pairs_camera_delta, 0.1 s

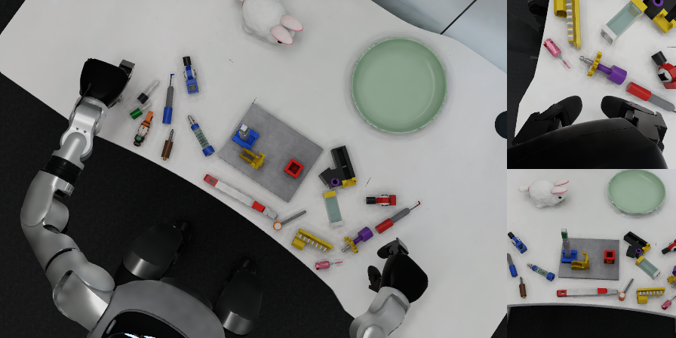R 246 184 1313, -29 -11 95, 51 -86 6, 21, tips -10 61 133, -11 91 131, -47 33 64. L -275 -161 1354, -2 2 100, 51 -86 3, 30, tips 6 62 125, 8 100 132, 44 39 55. Camera 1392, 0 -7 -100

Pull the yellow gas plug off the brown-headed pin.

R: position x=+0 y=+0 z=+0 rotation rx=+0.1 ry=+0.0 rz=+0.0 grip=-2 thumb thumb_x=+0 thumb_y=+0 thumb_z=+0 index index_x=+0 index_y=+0 index_z=+0 | L: position x=+36 y=+3 z=-28 rotation rx=+5.6 ry=-1.5 rz=+18.5 grip=+6 thumb thumb_x=+0 thumb_y=+0 thumb_z=+0 index index_x=+0 index_y=+0 index_z=+0
